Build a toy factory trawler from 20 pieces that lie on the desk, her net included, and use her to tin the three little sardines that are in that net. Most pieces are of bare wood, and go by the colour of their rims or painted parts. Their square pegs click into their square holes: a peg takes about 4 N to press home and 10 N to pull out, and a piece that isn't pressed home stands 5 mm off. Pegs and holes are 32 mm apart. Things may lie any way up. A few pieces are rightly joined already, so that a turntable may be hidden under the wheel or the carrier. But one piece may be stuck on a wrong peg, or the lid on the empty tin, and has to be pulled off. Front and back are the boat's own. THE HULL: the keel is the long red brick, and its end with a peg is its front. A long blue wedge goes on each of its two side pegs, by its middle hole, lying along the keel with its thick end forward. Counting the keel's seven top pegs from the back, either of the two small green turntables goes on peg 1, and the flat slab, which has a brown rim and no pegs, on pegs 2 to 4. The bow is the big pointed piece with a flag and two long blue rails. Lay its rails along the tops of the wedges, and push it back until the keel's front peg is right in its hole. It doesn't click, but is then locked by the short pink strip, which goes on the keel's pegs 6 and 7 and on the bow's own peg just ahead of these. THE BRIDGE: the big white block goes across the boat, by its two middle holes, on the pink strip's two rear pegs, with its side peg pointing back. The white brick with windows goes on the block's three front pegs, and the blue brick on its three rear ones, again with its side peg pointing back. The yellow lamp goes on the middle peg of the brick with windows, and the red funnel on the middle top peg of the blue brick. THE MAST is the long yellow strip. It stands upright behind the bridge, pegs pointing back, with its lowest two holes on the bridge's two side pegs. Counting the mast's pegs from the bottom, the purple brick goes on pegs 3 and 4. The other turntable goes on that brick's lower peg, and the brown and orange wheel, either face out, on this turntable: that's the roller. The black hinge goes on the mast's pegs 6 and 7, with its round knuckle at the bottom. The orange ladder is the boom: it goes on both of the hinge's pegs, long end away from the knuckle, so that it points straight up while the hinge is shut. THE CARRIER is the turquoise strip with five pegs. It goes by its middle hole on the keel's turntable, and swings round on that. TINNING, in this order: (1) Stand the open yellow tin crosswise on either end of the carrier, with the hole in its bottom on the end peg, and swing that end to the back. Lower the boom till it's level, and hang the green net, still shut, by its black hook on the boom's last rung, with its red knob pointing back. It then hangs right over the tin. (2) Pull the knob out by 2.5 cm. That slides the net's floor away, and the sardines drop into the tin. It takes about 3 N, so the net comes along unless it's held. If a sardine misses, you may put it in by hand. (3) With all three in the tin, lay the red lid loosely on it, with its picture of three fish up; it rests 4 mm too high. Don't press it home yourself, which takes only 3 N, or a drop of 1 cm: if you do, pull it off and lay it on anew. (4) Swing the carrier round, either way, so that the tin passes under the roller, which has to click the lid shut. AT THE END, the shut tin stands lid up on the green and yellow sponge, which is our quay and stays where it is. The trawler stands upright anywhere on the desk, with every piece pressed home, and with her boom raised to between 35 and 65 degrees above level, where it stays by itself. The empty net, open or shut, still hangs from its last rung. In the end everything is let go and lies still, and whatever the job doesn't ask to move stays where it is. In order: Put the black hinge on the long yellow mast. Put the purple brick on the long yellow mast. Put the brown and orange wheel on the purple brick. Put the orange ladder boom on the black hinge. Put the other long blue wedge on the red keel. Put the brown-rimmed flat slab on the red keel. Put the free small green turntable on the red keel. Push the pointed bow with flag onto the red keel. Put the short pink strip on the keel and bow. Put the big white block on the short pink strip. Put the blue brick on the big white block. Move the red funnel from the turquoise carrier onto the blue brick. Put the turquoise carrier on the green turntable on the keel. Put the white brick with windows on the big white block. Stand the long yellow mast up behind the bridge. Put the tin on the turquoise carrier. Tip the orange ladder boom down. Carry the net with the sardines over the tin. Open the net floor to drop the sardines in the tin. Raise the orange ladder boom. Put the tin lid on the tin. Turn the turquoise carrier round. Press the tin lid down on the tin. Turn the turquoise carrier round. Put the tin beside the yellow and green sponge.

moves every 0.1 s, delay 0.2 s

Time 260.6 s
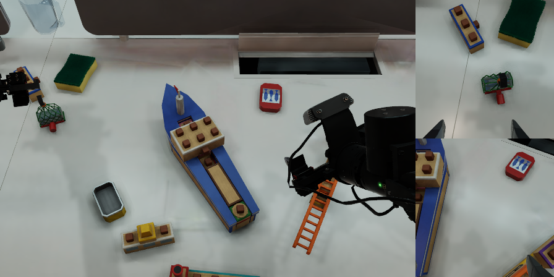C556 R544637338464566566588500548087 L401642375489578561599500517050

R520501491500497500500 L493506518503489502500
R527500490500497500500 L492508524504487502500
R536498488 L492513529504484503500
R520500491500497500500 L495508517503489502500
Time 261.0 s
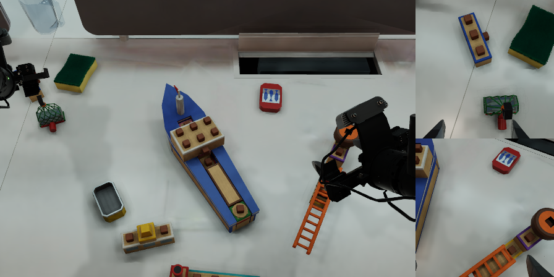C556 R555636335464566566588500548087 L400647384480577560595501530050

R518498491501496501500 L494509518504488503500
R523495491502496501500 L493512524505486503500
R526495490501497500500 L494516525505486503500
R516496492501496500500 L495514519505488502500
